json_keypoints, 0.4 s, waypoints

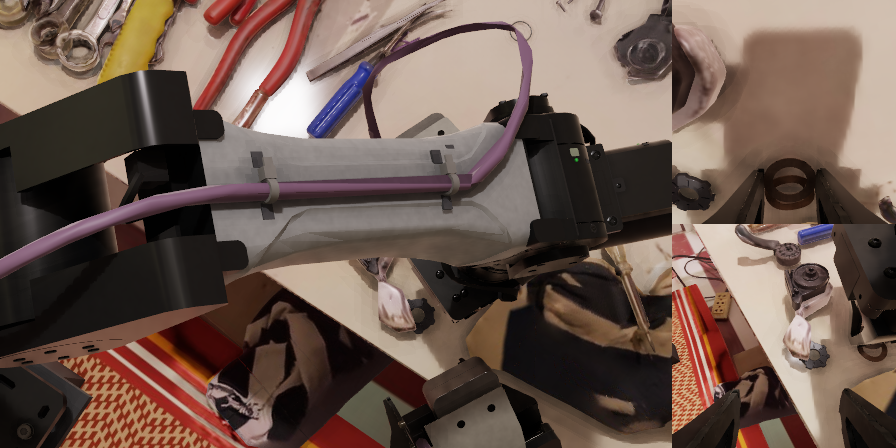R 176 -105 61, 41 71 -57, 87 -49 1, 52. L 279 -79 13, -2 1 -100, 92 -39 -2, 25. Camera 131 -56 784, 15 10 -98, 54 -84 0
{"right": {"points": [126.3, -191.0, 129.0, 144.6, -87.7, 60.5, 207.1, -123.2, 61.4]}, "left": {"points": [281.1, -80.2, 133.3, 300.0, -87.9, 12.9, 258.2, -70.2, 13.8]}}

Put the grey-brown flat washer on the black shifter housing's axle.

{"right": {"points": [126.3, -191.0, 129.0, 144.7, -87.7, 60.5, 207.0, -123.1, 61.4]}, "left": {"points": [284.7, -83.2, 176.0, 302.5, -90.7, 55.8, 264.5, -74.6, 56.3]}}
